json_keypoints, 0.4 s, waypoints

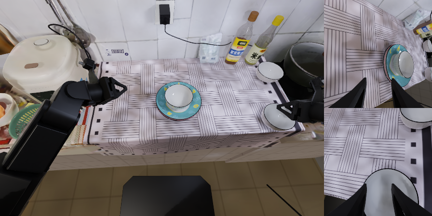R 484 -426 106, 61 25 -75, 19 -97 -17, 39. L 525 175 159, 56 -53 -63, -5 -79 61, 38. Base. Camera 219 27 572, 49 0 -87, 0 -100 -1
{"right": {"points": [410.7, -455.9, 196.6, 478.2, -397.3, 111.3, 489.4, -454.2, 101.3]}, "left": {"points": [457.6, 238.7, 235.3, 523.6, 152.0, 177.2, 526.6, 197.9, 141.4]}, "base": [0.0, 0.0, 0.000]}

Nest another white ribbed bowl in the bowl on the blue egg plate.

{"right": {"points": [393.4, -532.6, 173.8, 461.8, -478.7, 85.9, 471.2, -536.9, 77.8]}, "left": {"points": [457.8, 238.7, 235.1, 523.6, 151.2, 177.6, 526.8, 198.4, 140.7]}, "base": [0.0, 0.0, 0.001]}
